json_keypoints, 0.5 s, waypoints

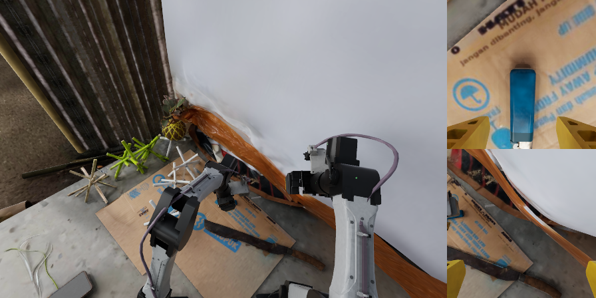R 278 -260 319, 49 -3 -87, -2 -100 2, 94. L 366 -31 46, 4 -24 -97, -98 -18 0, 51. Camera -57 23 887, 64 -4 -77, -3 -100 3
{"right": {"points": [218.9, -256.4, 422.9, 279.5, -202.8, 317.6, 276.8, -316.7, 319.7]}, "left": {"points": [361.1, -2.0, 162.0, 331.2, -37.7, 45.9, 400.9, -24.9, 45.6]}}

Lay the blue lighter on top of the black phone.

{"right": {"points": [218.9, -256.4, 423.0, 279.5, -202.8, 317.6, 276.8, -316.7, 319.7]}, "left": {"points": [364.0, -9.5, 136.1, 333.6, -44.5, 20.0, 402.7, -32.7, 19.5]}}
